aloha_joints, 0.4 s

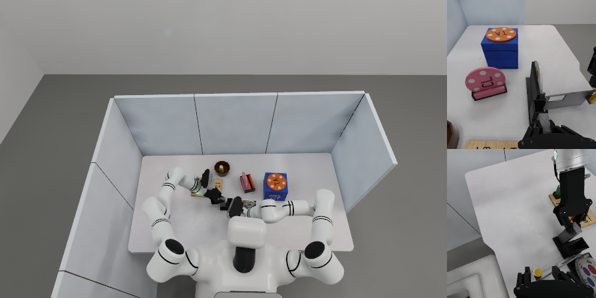R joints 57 95 -143 -112 -130 -67 207, 256 28 127, 16 41 -90, 93 -38 0, 43. L joints -49 -97 111 34 81 74 -82, 387 86 88, -2 -66 -75, -100 3 0, 16. Camera -181 45 1381, 57 3 -82, 2 -100 -2
[-0.856, -1.692, 1.933, 0.589, 1.408, 1.293, -1.430, 0.26, 1.002, 1.663, -2.496, -1.950, -2.268, -1.169, 3.617, 0.70]

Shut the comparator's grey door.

[-0.856, -1.692, 1.933, 0.589, 1.408, 1.293, -1.430, 0.00, 0.963, 1.694, -2.515, -1.917, -2.306, -1.151, 3.593, 0.72]
